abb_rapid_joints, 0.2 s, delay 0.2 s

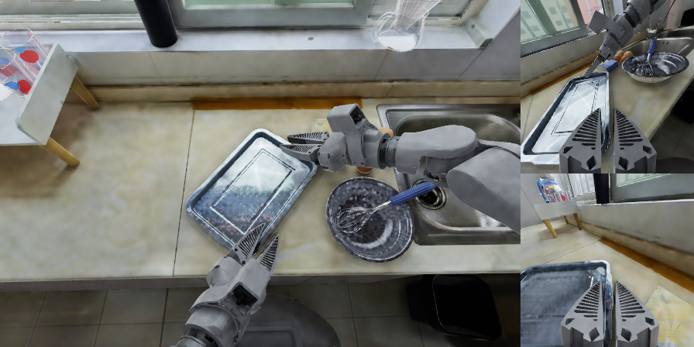R joints -9 -44 -54 -75 45 -24 32, 680 -79 26, 47 67 -58, 78 -62 -9, 27. L joints 57 44 42 -140 -26 48 25, 447 -14 24, 73 -41 -54, -60 -76 -25, 29. Base. Camera 322 4 560, 46 -1 -89, -2 -100 0
T_ROB_R: MoveAbsJ [-8.6,-44.4,-53.5,-75.3,45.4,-23.7,32.2], vmax, fine, tool0;
T_ROB_R: g_MoveTo 27.3;
T_ROB_L: MoveAbsJ [57.1,43.5,41.9,-140.3,-26.1,48.5,25.1], vmax, fine, tool0;
T_ROB_L: g_MoveTo 28.6;
Set_base [0.0,0.0,0.0];

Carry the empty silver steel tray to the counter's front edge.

T_ROB_R: MoveAbsJ [-8.4,-42.9,-54.1,-73.1,44.7,-22.6,32.4], vmax, fine, tool0;
T_ROB_R: g_MoveTo 0.2;
T_ROB_L: MoveAbsJ [56.4,43.0,42.6,-138.4,-25.5,47.1,24.6], vmax, fine, tool0;
T_ROB_L: g_MoveTo 1.3;
